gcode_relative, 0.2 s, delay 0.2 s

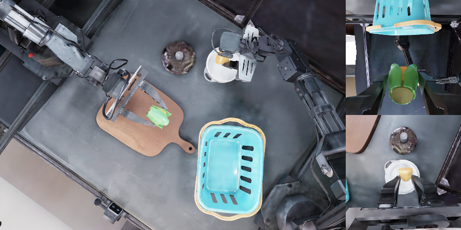R 275 -18 79, -18 48 -86, 91 41 4, 26. L 6 45 222, 0 -99 -17, 100 0 0, 46. Camera -18 -21 912, 7 5 -100, 57 -82 0

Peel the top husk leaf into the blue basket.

T1 G91 G1 X-0.5 Y2.5 Z-7.5 A-0.1 B-0.1 C-0.1 S19.8
T2 G91 G1 X0.0 Y0.0 Z0.0 A0.0 B0.0 C0.0 S35.2
